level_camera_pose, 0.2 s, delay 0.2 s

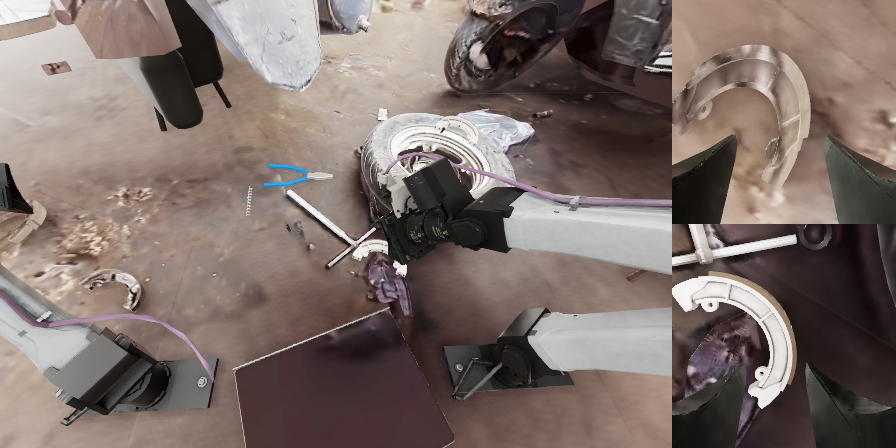R 146 500 319, -32 82 47, 83 0 56, 44. L -739 492 407, -15 82 56, 97 1 24, 66. Camera 551, 1 79 61, 100 -2 0
R537625330468582547583500556044 L315623352485582556597501524066

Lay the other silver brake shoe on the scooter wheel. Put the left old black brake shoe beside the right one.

R536630331470583546583500555044 L317630353489583555598499522066
